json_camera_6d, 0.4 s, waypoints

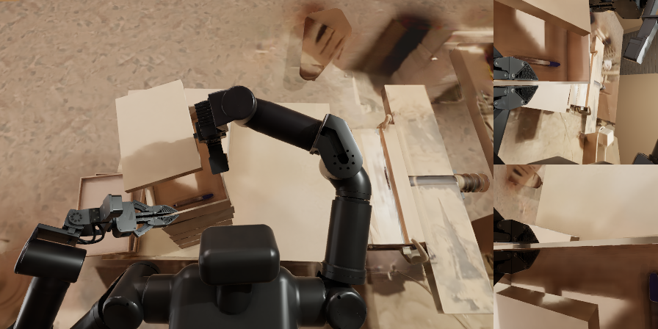R -113 -85 993, -9 8 99, -97 22 -10, 8. L -213 146 878, 80 2 59, 26 89 -37, 7. Camera 1341, -1 -41 -91
{"right": {"position": [-0.113, -0.085, 0.993], "rotation": [0.230, 0.972, -0.055, -0.969, 0.224, -0.103], "gripper": 0.008}, "left": {"position": [-0.213, 0.146, 0.878], "rotation": [0.535, -0.454, -0.713, 0.259, 0.891, -0.373], "gripper": 0.007}}

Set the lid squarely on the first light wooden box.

{"right": {"position": [-0.113, -0.083, 0.994], "rotation": [0.246, 0.967, -0.061, -0.966, 0.239, -0.098], "gripper": 0.022}, "left": {"position": [-0.214, 0.147, 0.879], "rotation": [0.535, -0.458, -0.710, 0.259, 0.889, -0.377], "gripper": 0.023}}
